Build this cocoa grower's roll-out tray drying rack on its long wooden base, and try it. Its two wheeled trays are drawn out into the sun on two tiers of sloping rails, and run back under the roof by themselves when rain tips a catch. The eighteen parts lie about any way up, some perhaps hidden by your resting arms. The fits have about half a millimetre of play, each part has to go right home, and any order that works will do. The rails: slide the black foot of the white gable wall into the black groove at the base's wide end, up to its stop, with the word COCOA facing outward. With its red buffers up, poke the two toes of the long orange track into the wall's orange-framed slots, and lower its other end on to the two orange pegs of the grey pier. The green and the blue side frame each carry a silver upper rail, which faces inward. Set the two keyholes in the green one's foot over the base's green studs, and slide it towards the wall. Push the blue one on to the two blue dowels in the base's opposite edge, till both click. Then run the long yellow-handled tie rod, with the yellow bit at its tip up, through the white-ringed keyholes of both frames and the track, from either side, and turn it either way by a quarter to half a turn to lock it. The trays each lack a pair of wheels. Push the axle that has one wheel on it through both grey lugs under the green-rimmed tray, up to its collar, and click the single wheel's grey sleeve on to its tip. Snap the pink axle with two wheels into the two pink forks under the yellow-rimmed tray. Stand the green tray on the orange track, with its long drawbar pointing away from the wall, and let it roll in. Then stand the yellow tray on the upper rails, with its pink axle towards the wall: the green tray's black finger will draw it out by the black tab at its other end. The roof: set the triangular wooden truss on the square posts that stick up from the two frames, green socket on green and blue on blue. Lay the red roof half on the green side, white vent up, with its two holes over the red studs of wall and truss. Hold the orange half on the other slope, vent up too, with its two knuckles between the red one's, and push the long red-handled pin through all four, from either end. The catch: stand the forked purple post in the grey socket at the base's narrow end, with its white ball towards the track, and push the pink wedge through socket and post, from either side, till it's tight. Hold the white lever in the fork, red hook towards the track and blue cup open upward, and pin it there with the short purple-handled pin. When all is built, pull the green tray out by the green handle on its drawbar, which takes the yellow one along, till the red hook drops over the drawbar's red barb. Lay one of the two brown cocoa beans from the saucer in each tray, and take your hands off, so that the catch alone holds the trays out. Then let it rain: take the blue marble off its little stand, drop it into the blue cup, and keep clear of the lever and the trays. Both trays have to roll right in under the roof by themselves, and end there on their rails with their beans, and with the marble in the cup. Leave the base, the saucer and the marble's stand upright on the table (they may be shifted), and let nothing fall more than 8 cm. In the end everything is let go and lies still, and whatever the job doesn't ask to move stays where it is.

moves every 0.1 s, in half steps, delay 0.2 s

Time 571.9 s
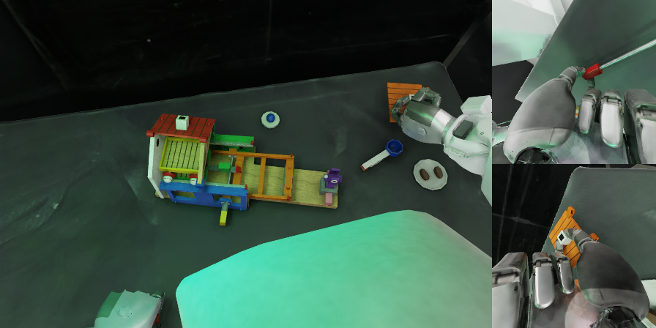C565 R595687378514536592599503484018e617634261 L459694260505600499484502599013e398594202

R211382491516436502490e443474571
R204368459519430496490e438462574
R212366423525428491490e434450573
R234374390526428485490e435438569
R268392365528428478490e434428563
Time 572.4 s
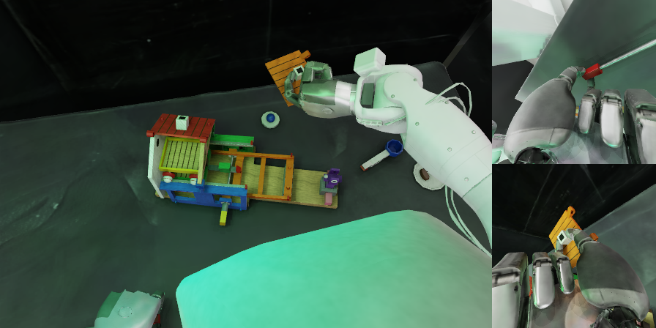C565 R523659375461523589592501540018e603627278 L459694260505600499484502599013e398594202

R308416351531432474490e438422556
R350444351530440470490e443420544
R391470360528446467490e447422533
R427488379525454471490e456428523
R456502406522466474490e466438515
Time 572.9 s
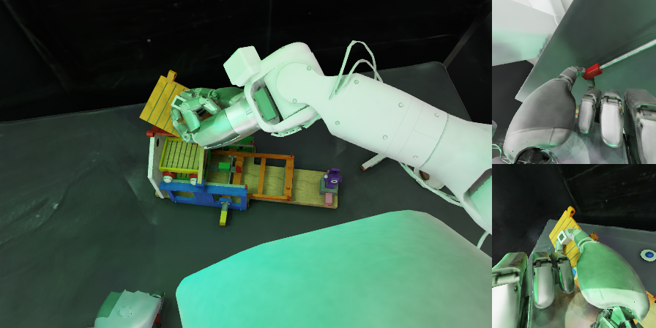C565 R471638338420520556549468581018e587609292 L459694260505600499484502599013e398594202

R476506435517476479490e475454509
R490506465509486488490e485472505
R497502487503494497490e496490501
R499500496
hold
